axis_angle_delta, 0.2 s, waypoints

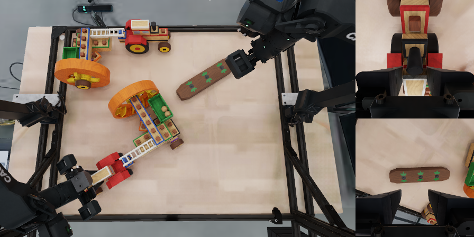R 100 -220 253, 8 17 -98, -53 84 10, 44. L -225 233 118, 27 -44 -85, 85 52 0, 31. Camera -172 -22 805, 20 0 -98, -1 -100 0

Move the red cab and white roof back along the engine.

right position: 0.0 0.0 0.1; rotation: -0.51 0.14 0.85 0.3; gripper: 4.6
left position: -0.7 1.1 -0.1; rotation: 0.69 0.48 0.55 0.9; gripper: 0.0
